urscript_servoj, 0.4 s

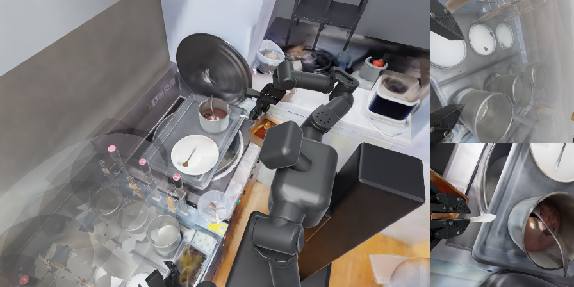R joints -108 -114 94 -134 -89 78 -3, 304 -452 159, 37 2 -93, 34 -93 11, 11. L joints 22 23 45 -133 2 55 -64, 368 443 131, 75 -29 -59, -36 -93 -1, 108. Camera 68 511 1187, 26 -55 -80, -90 -43 0
servoj([-1.8767, -1.9829, 1.6459, -2.3438, -1.5566, 1.3640, -0.0579]) # right
rq_move(229) # right
servoj([0.3782, 0.4019, 0.7786, -2.3235, 0.0308, 0.9631, -1.1118]) # left
rq_move(0) # left

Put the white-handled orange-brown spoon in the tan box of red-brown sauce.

servoj([-1.9229, -2.2629, 1.6526, -2.3516, -1.7708, 1.3619, -0.2570]) # right
rq_move(255) # right
